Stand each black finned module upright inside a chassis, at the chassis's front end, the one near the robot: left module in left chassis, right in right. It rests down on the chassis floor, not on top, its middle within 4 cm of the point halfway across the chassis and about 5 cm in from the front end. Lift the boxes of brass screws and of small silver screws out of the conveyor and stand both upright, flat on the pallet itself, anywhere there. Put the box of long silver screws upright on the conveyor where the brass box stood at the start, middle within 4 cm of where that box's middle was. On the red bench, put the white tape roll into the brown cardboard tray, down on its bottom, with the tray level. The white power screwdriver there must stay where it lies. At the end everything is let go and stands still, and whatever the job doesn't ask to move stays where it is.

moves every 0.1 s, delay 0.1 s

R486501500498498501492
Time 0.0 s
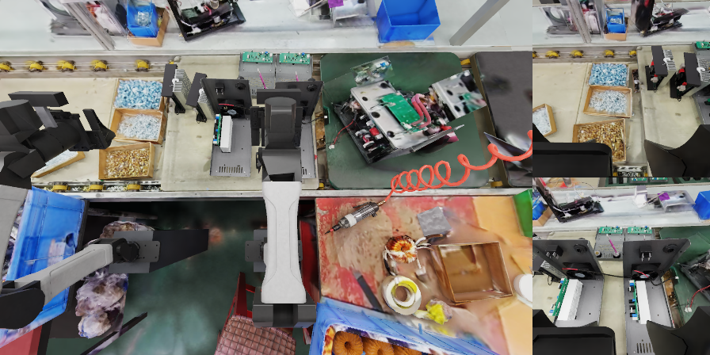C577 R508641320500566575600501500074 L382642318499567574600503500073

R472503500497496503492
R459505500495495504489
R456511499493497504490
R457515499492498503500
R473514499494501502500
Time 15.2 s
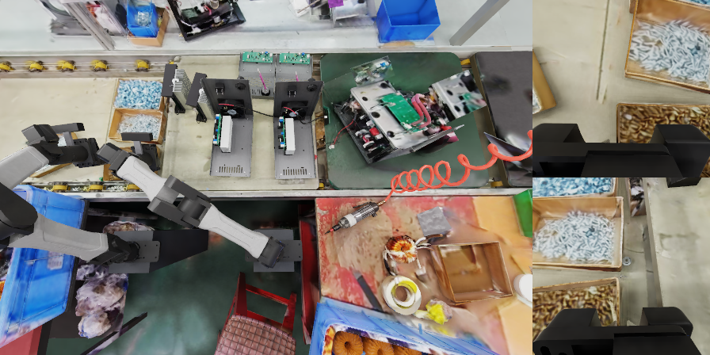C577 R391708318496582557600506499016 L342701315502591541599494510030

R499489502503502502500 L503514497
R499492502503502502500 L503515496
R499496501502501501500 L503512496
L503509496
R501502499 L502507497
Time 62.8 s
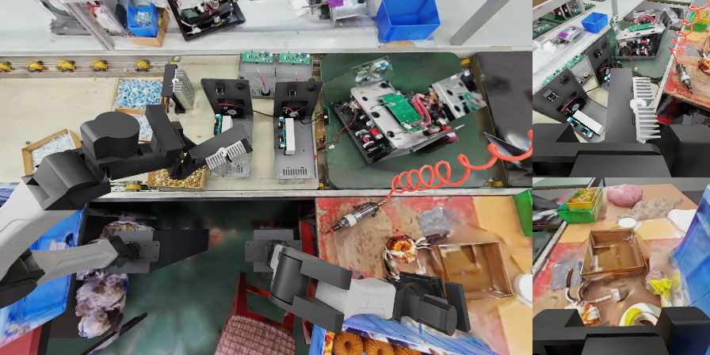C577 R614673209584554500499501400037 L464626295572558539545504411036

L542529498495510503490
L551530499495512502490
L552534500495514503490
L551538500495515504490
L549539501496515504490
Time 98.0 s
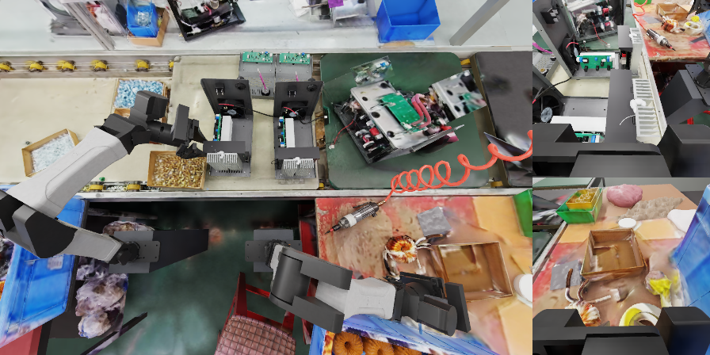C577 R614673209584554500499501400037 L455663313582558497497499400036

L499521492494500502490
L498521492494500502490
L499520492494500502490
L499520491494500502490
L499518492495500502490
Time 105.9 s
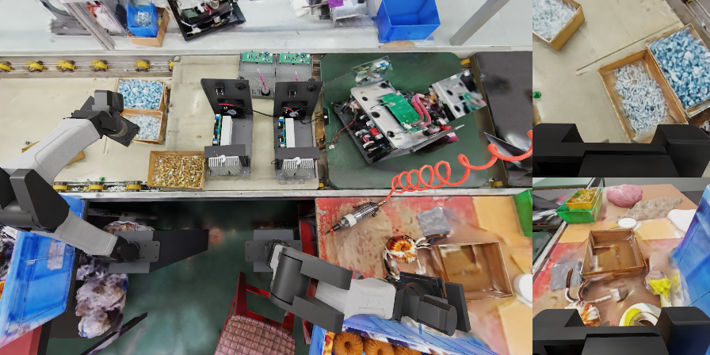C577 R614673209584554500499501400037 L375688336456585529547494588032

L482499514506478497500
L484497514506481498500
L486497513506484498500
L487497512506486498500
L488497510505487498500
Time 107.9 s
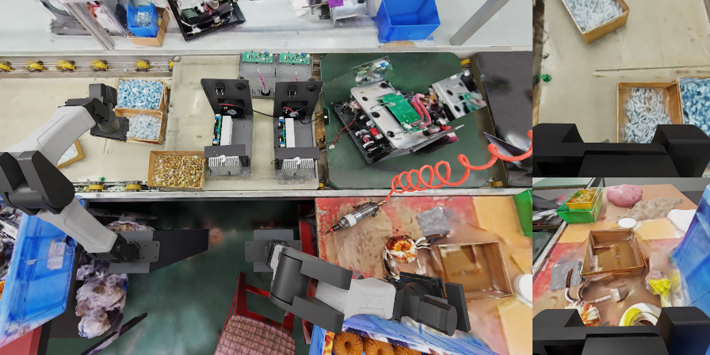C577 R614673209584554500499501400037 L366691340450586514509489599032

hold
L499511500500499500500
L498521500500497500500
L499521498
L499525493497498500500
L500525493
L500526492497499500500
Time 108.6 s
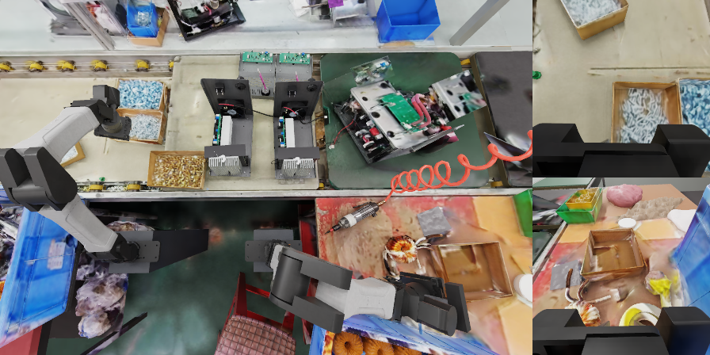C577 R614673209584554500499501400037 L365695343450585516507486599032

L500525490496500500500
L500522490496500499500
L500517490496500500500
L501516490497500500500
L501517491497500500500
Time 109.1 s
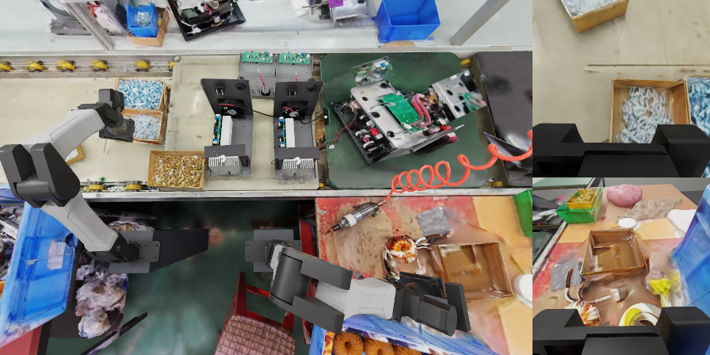C577 R614673209584554500499501400037 L365701344450585515506486599032

L501519490497500499500
L501519491496500499500
L501516490496500499500
L501513491497500499500
L501509492
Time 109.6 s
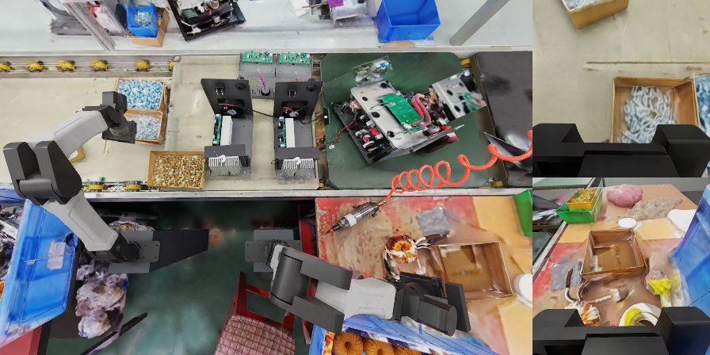C577 R614673209584554500499501400037 L365704343449585514506487599032

L502508491
L502509490497500499500
L502509490497500499500
L502506493
L501504496
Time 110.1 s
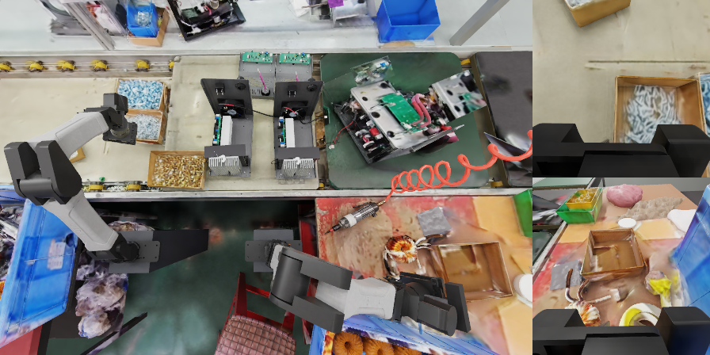C577 R614673209584554500499501400037 L365706342450585513506488599032

L501502498
L501502498
hold
hold
hold
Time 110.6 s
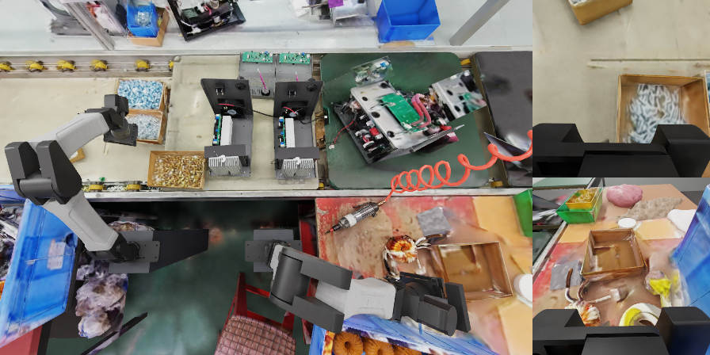C577 R614673209584554500499501400037 L365706341450586513506489599032

L500500500500500500468
L500500500500500500468
L500500500500500500483
L500498504
L500498504
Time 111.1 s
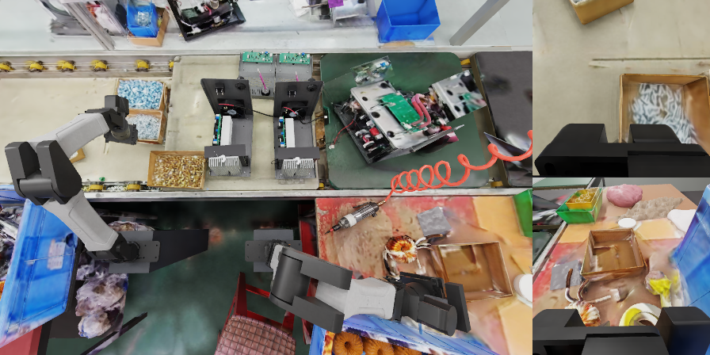C577 R614673209584554500499501400037 L365707340450586512506490599003

L500498504
L500498504
L500498504
L500498504
L500498504
L500498504
L500498504
L500498504
L500498504
L500498504
L500498504
L500498504
L500498503
L500498503
L500495503
L500493502
L500486500
L500480499
L500477499
L500475499
L499476500
L499476501503501501498
L499476502503501501498
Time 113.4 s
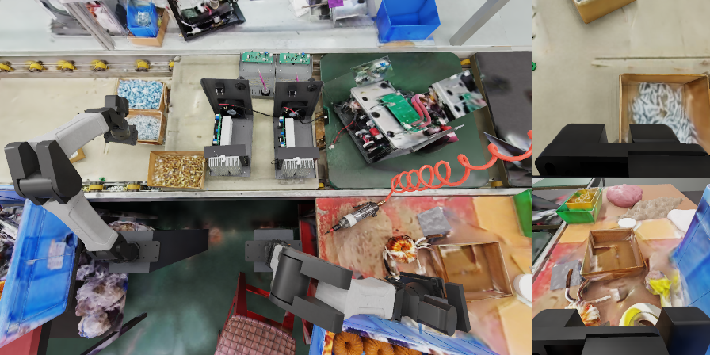C577 R614673209584554500499501400037 L366707339451587510506492600002

L499476502503501501498
L499476502503501501498
L499476502503501501498
L498477503504501502498
L498479506505500502498
L498484506504500502497
L498492503
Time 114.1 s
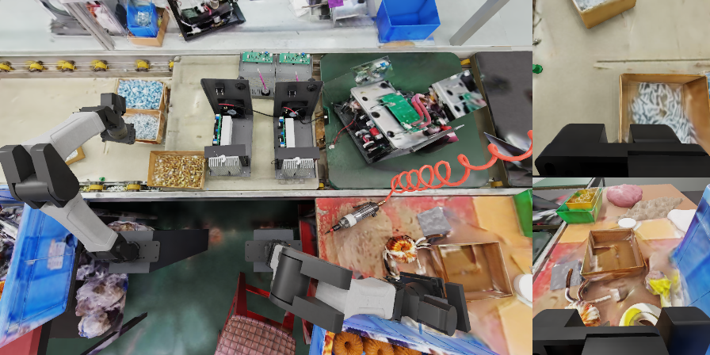C577 R614673209584554500499501400037 L366702339451587511506490599003

L498498501
hold
hold
hold
hold
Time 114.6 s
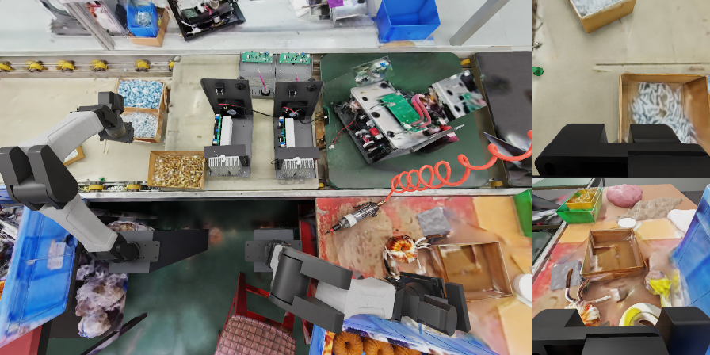C577 R614673209584554500499501400037 L365701340450586512506489599003

hold
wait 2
L500491499500505500497
L500482498500509500497
L494464497501516500497
L488450496501521499497
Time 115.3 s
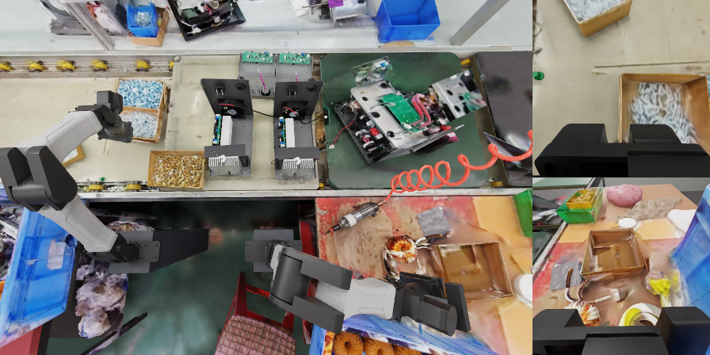C577 R614673209584554500499501400037 L365698340450585514511490599003

L484448496500525499497
L484453498499527499496
L497466502497529499496
L511474508497531498496
L529484513497531497496
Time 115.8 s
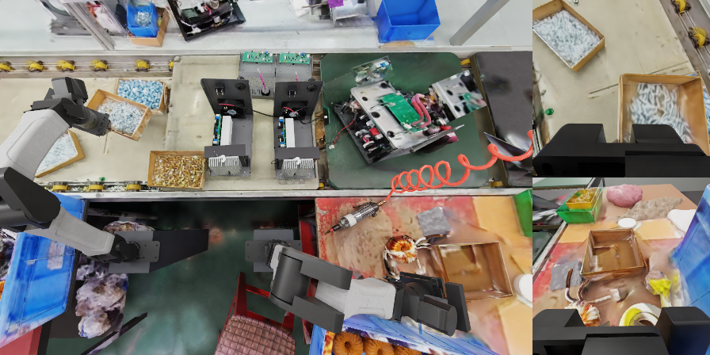C577 R614673209584554500499501400037 L358678340454584529538489592004

L542490517498531496496
L538495514499524496496
L542502514499522495496
L543507515499521495496
L540509515499519496496
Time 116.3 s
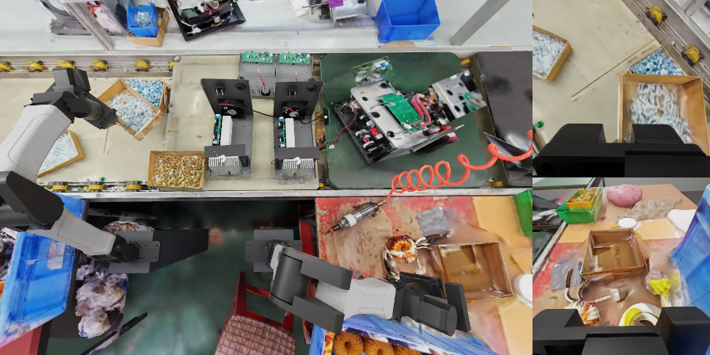C577 R614673209584554500499501400037 L368673344464585540564491577004

L545511519499521496496
L549516520498522495496
L542520517497520495496
L544523515496522495496
L547523515496524496496
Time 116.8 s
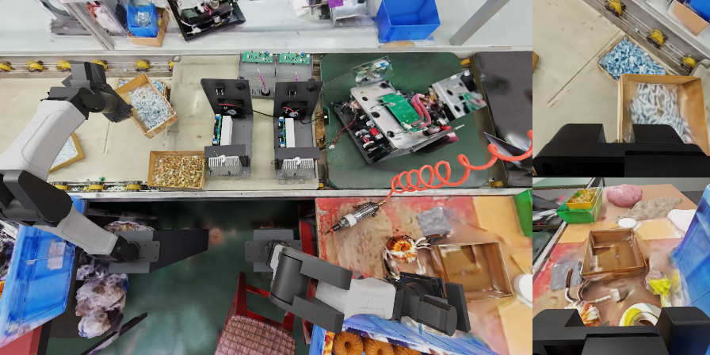C577 R614673209584554500499501400037 L382672350474584548580490560004

L537520513497519496496
L540521511497522495496
L541522510497524495496
L543525510496527496496
L546527506495530496496
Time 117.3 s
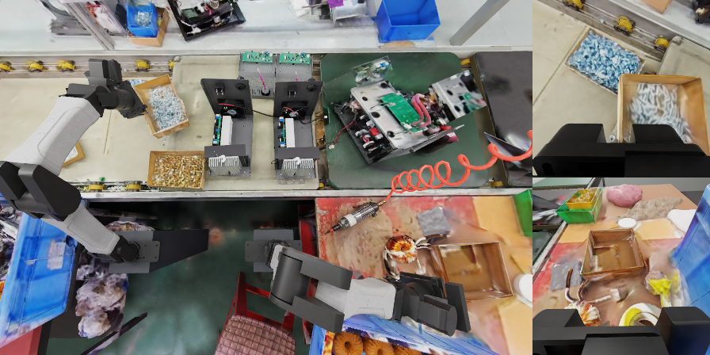C577 R614673209584554500499501400037 L394674354485584552591492540004

L544529502495531495496
L540530500495531495496
L530526499496523495496
L524529498495518495496
L520532498496514495496
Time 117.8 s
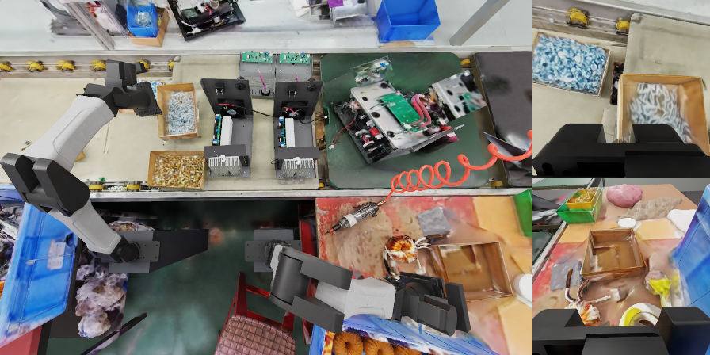C577 R614673209584554500499501400037 L404678356501585552599492511004

L519535496495512495496
L517538493493510496496
L516541488491509496496
L515543487491507496496
L514543487491506495496
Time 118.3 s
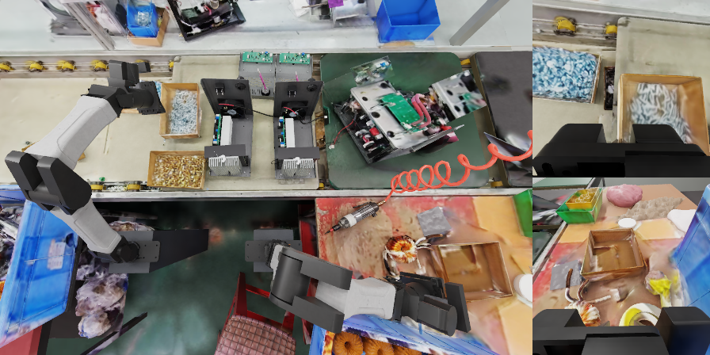C577 R614673209584554500499501400037 L406679358505584555600492503004

L513542487491505495496
L513541487492505495496
L512539486491505495496
L512536486491505496496
L512533486491505495496
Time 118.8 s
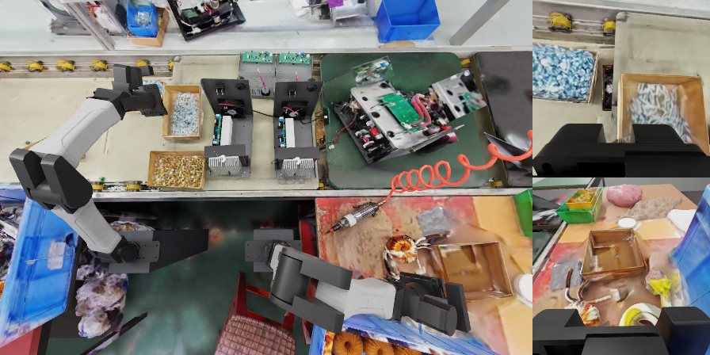C577 R614673209584554500499501400037 L406683358505584555600492502004

L512532486492505495496
L512532486492505495496
L512532486491504496496
L510527488492504496496
L508518491495503497496
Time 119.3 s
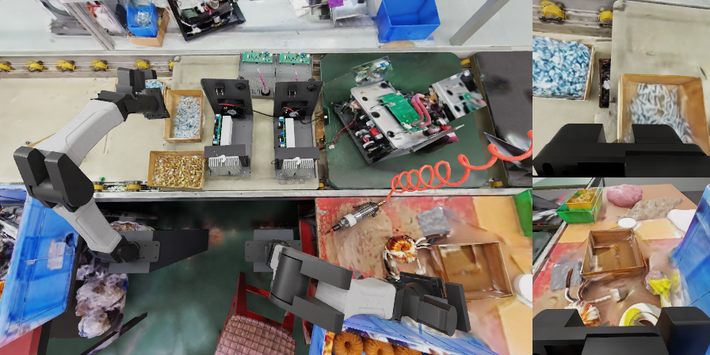C577 R614673209584554500499501400037 L408688357508586551600490500003

L506510493497502498500
L506510493497502498500
L505510493497502498500
L505509494497502498497
L505509493496502498497
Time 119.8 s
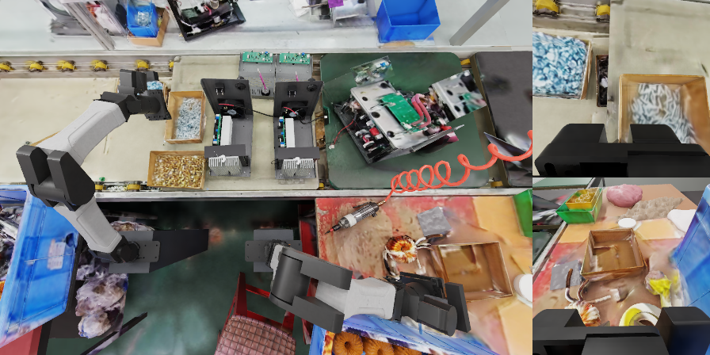C577 R614673209584554500499501400037 L408688357509586551599490500003

L505509493496502498497
L505509494497502498497
L505509494497501499497
L504509494497501499497
L504509494497501499497
L504509494497501499497
L504509494497501499497
L504509494497501499497
L504509494497501499497
L504509494497501499497
L504509494497501499497
L504509494497501499524
L504509494497501499524
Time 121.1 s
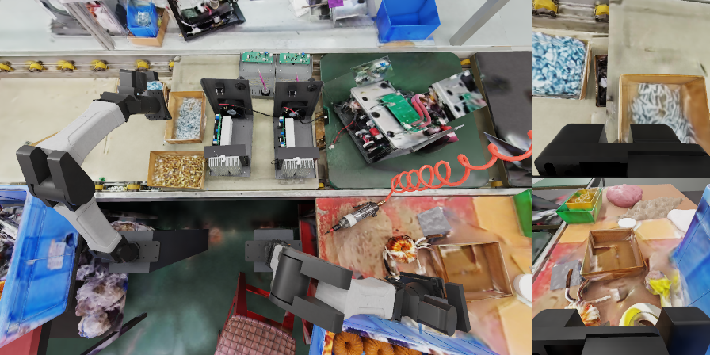C577 R614673209584554500499501400037 L408688357510586551599489499005

L503508495497501500519
L493500503500498503500
L490496505502497504500
L491495505502497504500
L491496505502497503500
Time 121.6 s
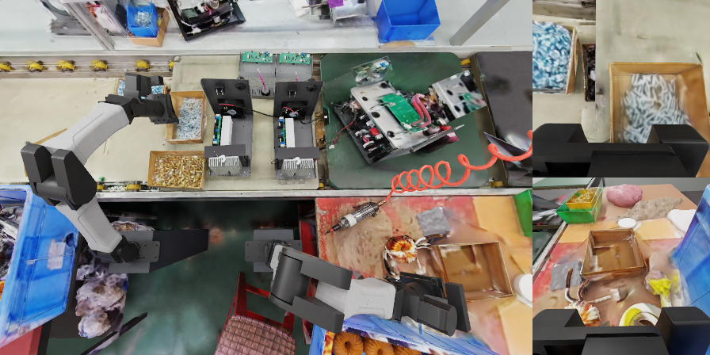C577 R614673209584554500499501400037 L412691354515587547599485497026

L492496505502497503500
L493495505502498503500
L494495504501498502500
L497495504
L499495505
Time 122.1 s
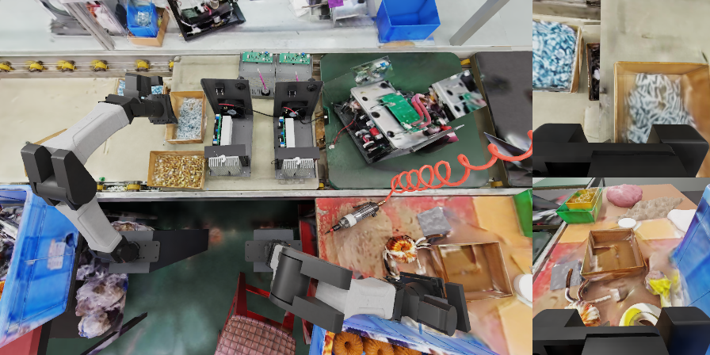C577 R614673209584554500499501400037 L410691354512588547599488498026

L500496504
L500499502
hold
hold
hold
hold
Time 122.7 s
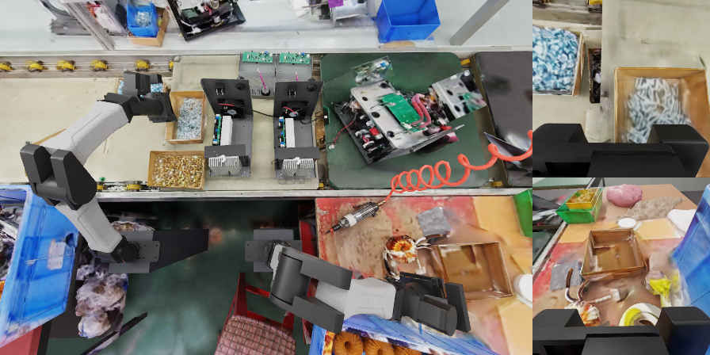C577 R614673209584554500499501400037 L410690355512587548599488498026

hold
L499493499
L498486498500498500500
L493470497501495499500
L488456496501492499500
L474454498503491499500
L465453503507491499500
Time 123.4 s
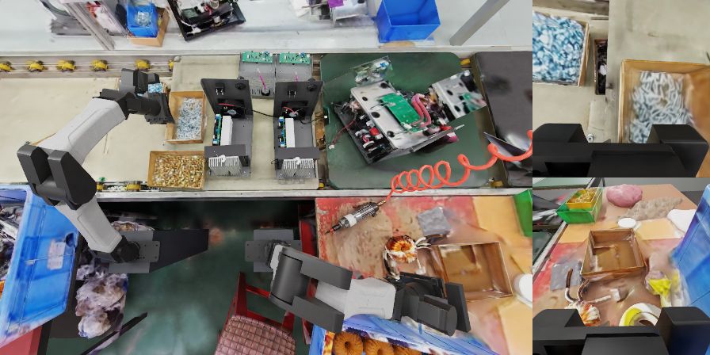C577 R614673209584554500499501400037 L408687352509590542599488504026

L465460503508492499500
L461469500506493500500
L457477497505494501500
L454483494503495501500
L468488491
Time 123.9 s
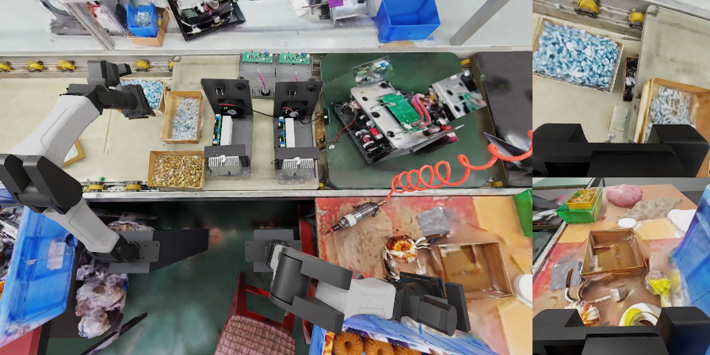C577 R614673209584554500499501400037 L392679354505588548598486516026

L470491489501499501500
L469491488501499500500
L464490488502499499500
L471489489
L471488489502500500500
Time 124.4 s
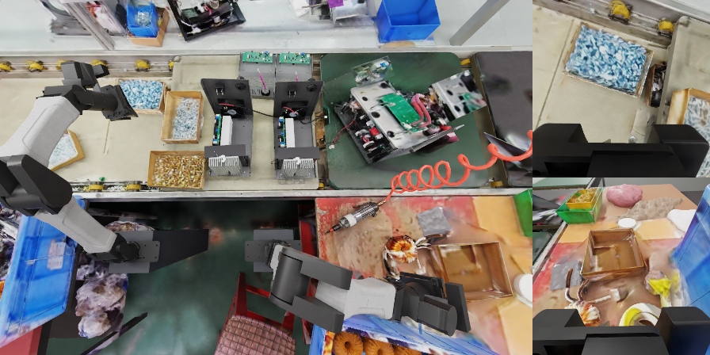C577 R614673209584554500499501400037 L376679353500588547596487524026

L471488489502500500500
L467488489503500499500
L473488489
L471488489503500500500
L471488489503501500500
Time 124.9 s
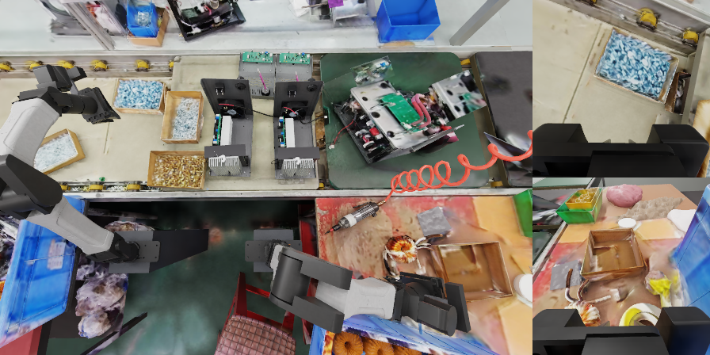C577 R614673209584554500499501400037 L361679351498588547595487530026

L468488488503501500500
L474488490
L473489491503501500500
L471490492503501500500
L467491492503500499500
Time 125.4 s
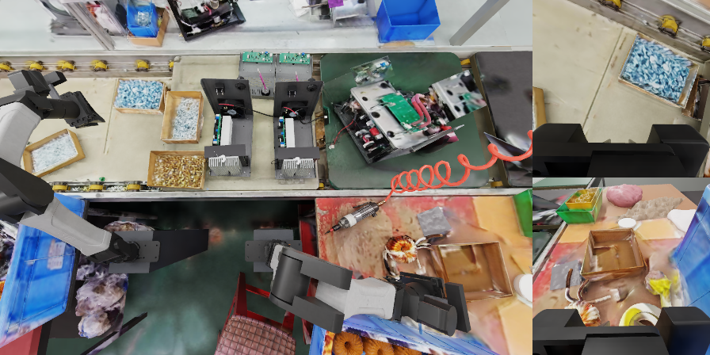C577 R614673209584554500499501400037 L348679347496588548593486533026

L474491495
L473498496502500500504
L472506495501500499505
L468511494500500499500
L475509494
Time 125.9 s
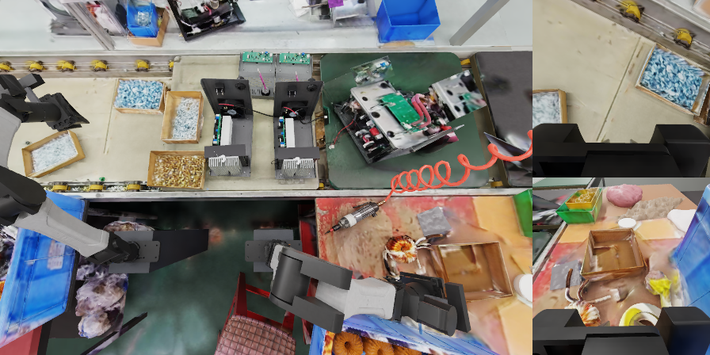C577 R614673209584554500499501400037 L334678345494586550591485538030

L474509495501500500500
L473510497502500500500
L469514498502499499500
L475511498
L476512498501499500500
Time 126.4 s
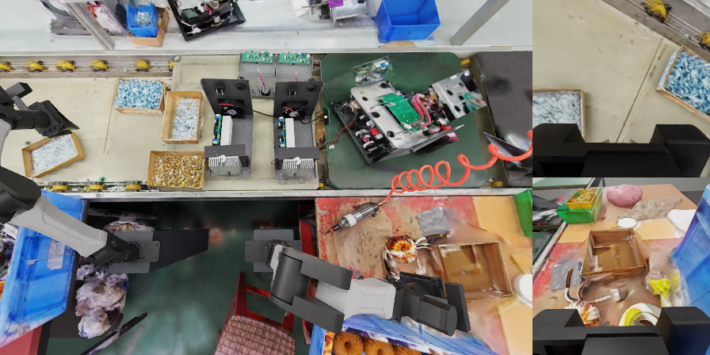C577 R614673209584554500499501400037 L321683341492587548589484544030

L479510501502500500500
L479510502503500500500
L481511500502500500500
L483509499502500500500
L488506502
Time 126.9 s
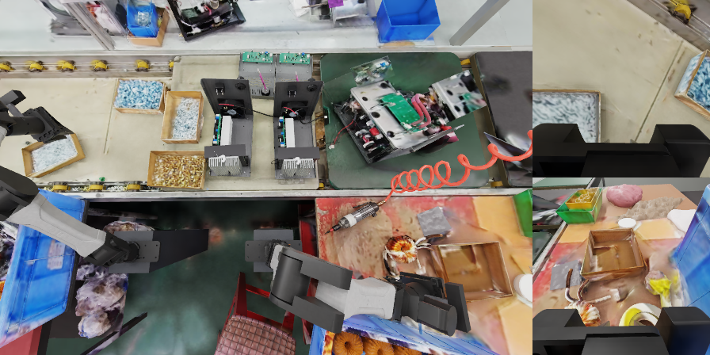C577 R614673209584554500499501400037 L311689339490588547586484548030

L491503503502501501500
L492503503
L492503503
L491504502
L491504502502501501500
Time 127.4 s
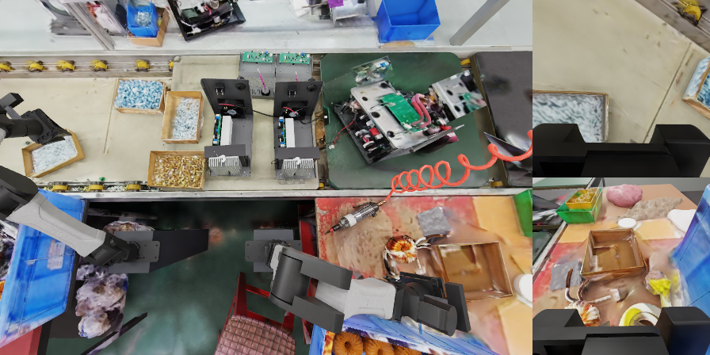C577 R614673209584554500499501400037 L308691339490587547585484549030

L492504502
L495502502
L498500503
L499499503
L499499503
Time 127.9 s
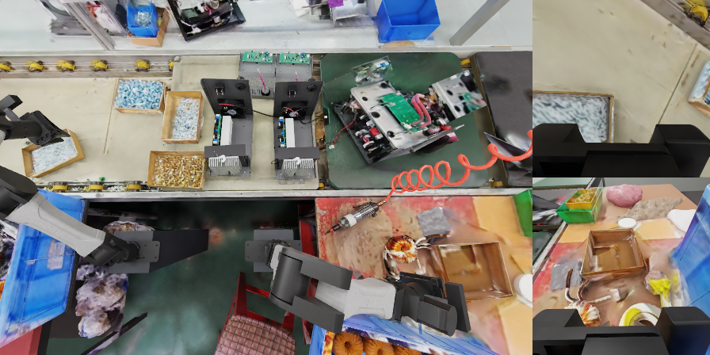C577 R614673209584554500499501400037 L306692339489587547585484550030

L499499503
L499499504
L500500502
hold
hold
hold
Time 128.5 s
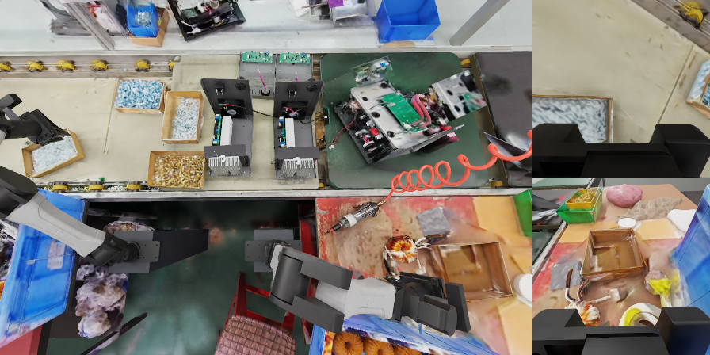C577 R614673209584554500499501400037 L306692340489586549586483548030

hold
L497501501503498501500
L494501502505497503500
L494503498506495503500
L498502494506495502500
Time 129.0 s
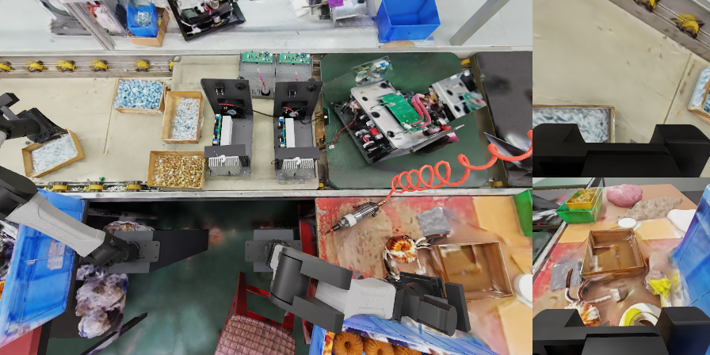C577 R614673209584554500499501400037 L303693342485583554587484548030

L501497494504495501500
L503489495503497500500
L503490498503498500500
L502495499503498501500
L503501497
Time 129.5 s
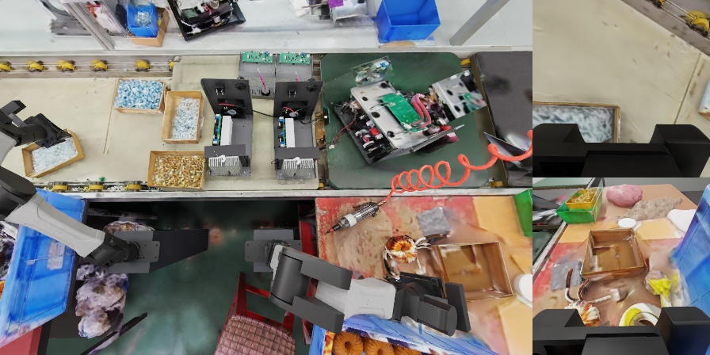C577 R614673209584554500499501400037 L302699342483581556585484549030

L505504496
L505505495
L505506495
L505507495
L506506494
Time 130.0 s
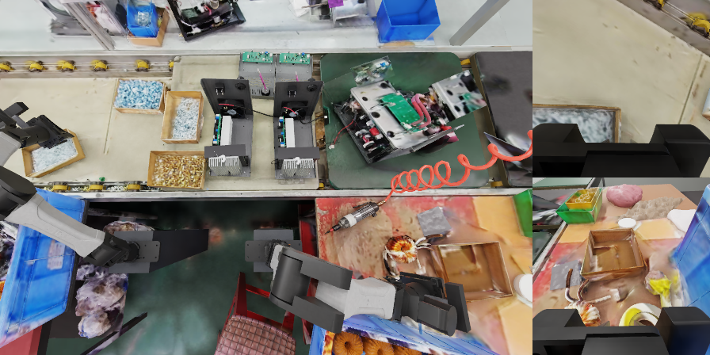C577 R614673209584554500499501400037 L301701342481579558586484549030

L506509494499498498500
L506512493498498497500
L506513494498498497500
L506512494498498497500
L506512493498498497500
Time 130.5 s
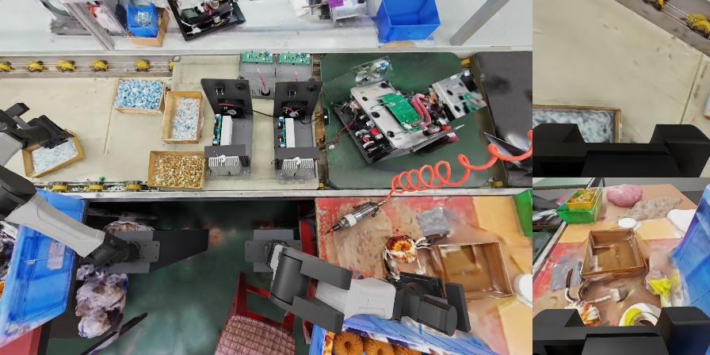C577 R614673209584554500499501400037 L301701343481578559586484549030

L507512492497498497500
L507512492497498497500
L507511493497498497500
L507511493497498497500
L506509494498499497500
